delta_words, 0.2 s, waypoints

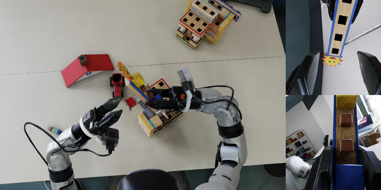R 14 653 206, -96 -26 -6, -18 48 86, 31. L -62 652 185, 77 -45 45, -10 61 79, 50. Camera 950, 0 95 31, 100 0 0

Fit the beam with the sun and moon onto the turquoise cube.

R down 1 tipaway 0 close 14 L right 4 up 6 away 5 tipaway 5 ccw 2 tipleft 4 open 1
